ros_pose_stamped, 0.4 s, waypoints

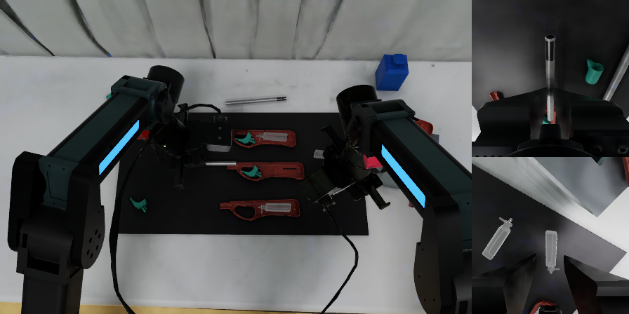R 419 -184 43, 0 -1 -100, -85 -52 0, 31. L 450 94 32, -7 -39 -92, 100 3 -9, 7. Camera 140 -6 853, 36 4 -93, 4 -100 -2
right_pose: {position: {x: 0.4186, y: -0.1842, z: 0.0432}, orientation: {x: 0.873, y: -0.488, z: 0.004, w: 0.004}}
right_gripper: {position: 0.0314}
left_pose: {position: {x: 0.4495, y: 0.0945, z: 0.0319}, orientation: {x: 0.675, y: 0.709, z: -0.169, w: 0.113}}
left_gripper: {position: 0.0074}

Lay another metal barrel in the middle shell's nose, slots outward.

right_pose: {position: {x: 0.4178, y: -0.1854, z: 0.0196}, orientation: {x: 0.872, y: -0.490, z: 0.003, w: 0.004}}
right_gripper: {position: 0.0325}
left_pose: {position: {x: 0.4490, y: 0.0932, z: 0.0198}, orientation: {x: 0.675, y: 0.708, z: -0.172, w: 0.116}}
left_gripper: {position: 0.0000}
